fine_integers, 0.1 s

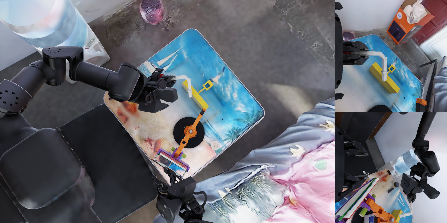R 233 -202 259, -4 88 -48, 87 -21 -45, 49. L 512 71 167, 76 -2 -65, -45 -73 -51, 12. Camera 313 -153 1497, 7 9 -99, 78 -62 0
23270,-20164,25865,-18266,-10895,-6032,4911,51166,7081,16701,-24239,9706,-11314,1175

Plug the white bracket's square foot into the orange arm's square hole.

24228,-19808,26474,-18094,-11387,-5927,4809,50573,6378,17353,-23854,10139,-11414,0
